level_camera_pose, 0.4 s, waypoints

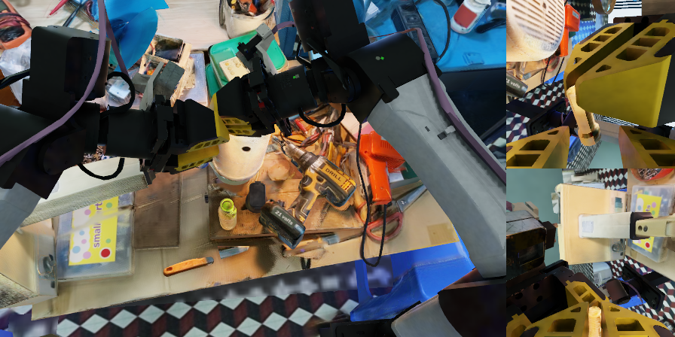R -32 418 255, -90 42 -13, 42 91 3, 8. L -32 413 216, 90 42 12, 41 -91 7, 33. Camera 734, 4 92 40, 100 -4 0
R492604314410542487542591503008 L492603304590542512541409507033

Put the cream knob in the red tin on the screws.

R492604314410542487542591503000 L492604304590542513542409507028
